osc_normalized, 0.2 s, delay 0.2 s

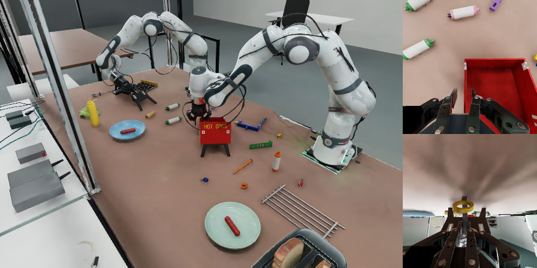R 447 -650 64, -23 90 -37, -97 -25 0, 10. L 359 -57 71, -16 -21 -96, -80 60 0, 30. Camera 1126 908 806, -53 -65 -55, -78 63 0

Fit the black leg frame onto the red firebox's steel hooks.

[0.000, 0.000, 0.000, 0.000, 0.000, 0.000, 1.00, -0.003, 0.000, 0.002, 0.000, 0.000, 0.000, 0.28]
